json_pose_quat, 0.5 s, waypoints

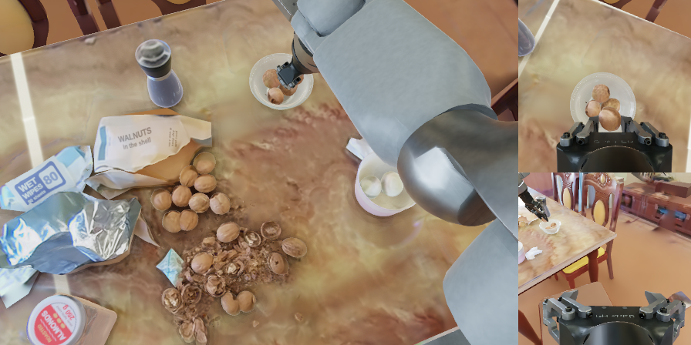R 300 -462 294, 74 31 -60, 39 -92 1, 102. L 720 97 96, 34 -17 -93, -6 -98 16, 33. Camera 421 448 757, 28 -25 -93, -65 -76 1
{"right": {"position": [0.300, -0.462, 0.294], "rotation": [0.085, -0.877, -0.179, -0.438], "gripper": 0.102}, "left": {"position": [0.720, 0.097, 0.096], "rotation": [0.086, 0.981, -0.015, 0.173], "gripper": 0.033}}

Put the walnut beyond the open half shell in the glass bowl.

{"left": {"position": [0.721, 0.091, 0.055], "rotation": [0.085, 0.981, -0.016, 0.173], "gripper": 0.016}}
